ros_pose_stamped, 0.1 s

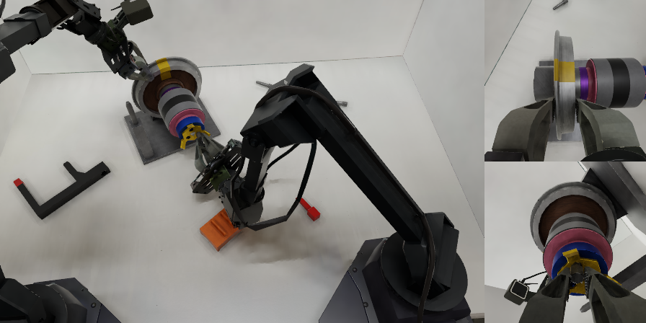R 364 21 103, 95 31 0, -22 68 -70, 11. L 514 124 182, 13 -47 -87, -96 -29 1, 23. Camera -119 -3 715, 56 -8 -83, -15 -99 -1
right_pose: {position: {x: 0.3644, y: 0.0207, z: 0.1030}, orientation: {x: -0.367, y: 0.603, z: -0.161, w: 0.689}}
right_gripper: {position: 0.0111}
left_pose: {position: {x: 0.5138, y: 0.1242, z: 0.1817}, orientation: {x: 0.778, y: -0.574, z: 0.201, w: 0.156}}
left_gripper: {position: 0.0234}

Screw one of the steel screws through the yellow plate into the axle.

right_pose: {position: {x: 0.3643, y: 0.0207, z: 0.1023}, orientation: {x: -0.370, y: 0.602, z: -0.159, w: 0.690}}
right_gripper: {position: 0.0261}
left_pose: {position: {x: 0.5157, y: 0.1251, z: 0.1805}, orientation: {x: 0.780, y: -0.573, z: 0.200, w: 0.152}}
left_gripper: {position: 0.0005}
